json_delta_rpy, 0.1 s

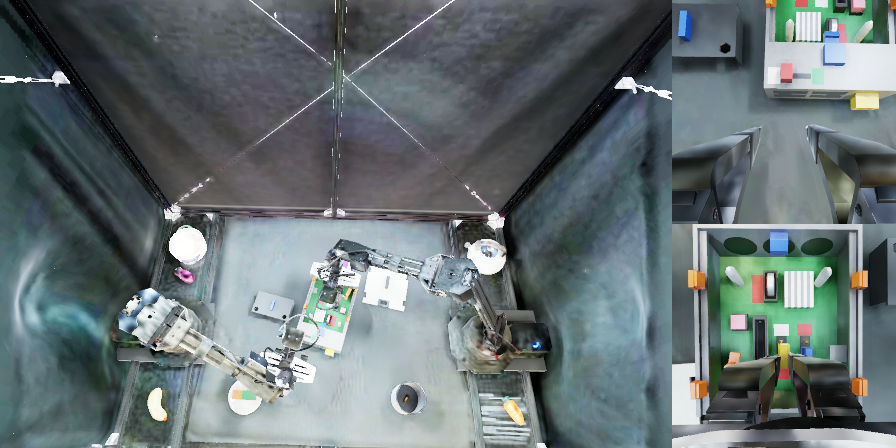R 132 3 53, -28 11 -95, 26 96 3, 6. L -68 105 106, 51 -12 -85, -23 -97 0, 34. Camera -227 6 1251, 45 -1 -89, 2 -100 2

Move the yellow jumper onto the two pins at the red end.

{"right": {"position": {"x": 0.3, "y": 0.3, "z": 0.2}, "grip": 0.00}, "left": {"grip": 0.55}}
